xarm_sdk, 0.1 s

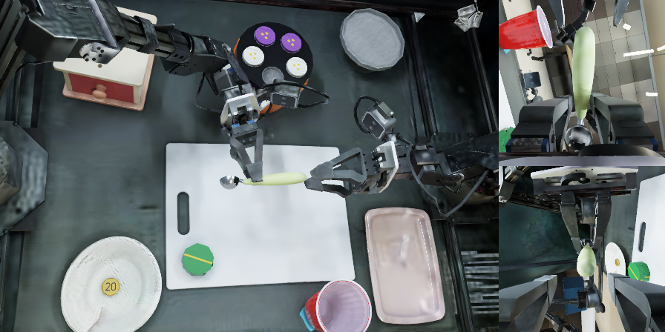R -56 -57 204, -1 98 -20, -3 -20 -98, 52. L -47 31 177, -97 -25 4, -1 21 98, 16. Camera -249 213 854, 30 -24 -92, -7 -97 23
right.set_servo_cartesian([-56.3, -56.8, 204.3, -101.4, 1.6, 0.1])
right.set_gripper_position(654)
left.set_servo_cartesian([-47.4, 31.3, 177.3, 87.5, -12.1, -74.8])
left.set_gripper_position(207)

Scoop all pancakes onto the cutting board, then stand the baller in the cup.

right.set_servo_cartesian([-55.6, -26.7, 196.1, -102.4, 1.8, -0.1])
right.set_gripper_position(663)
left.set_servo_cartesian([-47.3, 31.5, 181.3, 87.4, -12.8, -74.8])
left.set_gripper_position(3)
